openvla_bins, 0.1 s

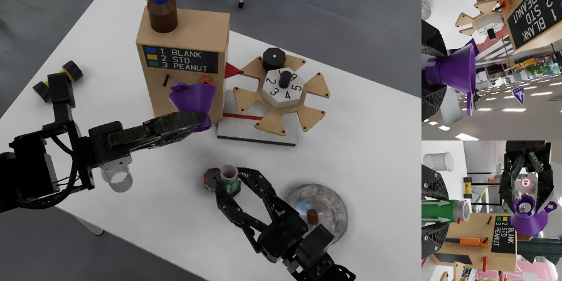R 29 66 715, -64 -68 37, 77 -58 26, 32. L -17 -29 621, 94 -28 19, 14 -18 -97, 39. Camera 826, 0 -44 -90

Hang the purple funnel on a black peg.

128 128 128 128 128 128 54 125 129 137 117 127 130 73
